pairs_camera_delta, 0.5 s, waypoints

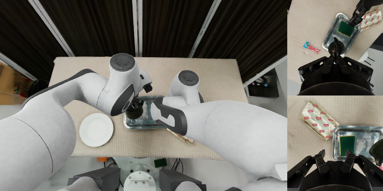R 141 59 829, -3 36 93, -100 7 -6, 72. L -55 28 732, 1 37 93, 51 80 -32, 5. Camera 876, 0 -37 -93

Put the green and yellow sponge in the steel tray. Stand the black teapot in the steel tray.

R: position x=+51 y=+17 z=+29 rotation rx=-0.4 ry=+2.0 rz=+1.4 grip=-38 | L: position x=+15 y=+19 z=+37 rotation rx=+0.0 ry=-0.7 rz=-1.1 grip=-5
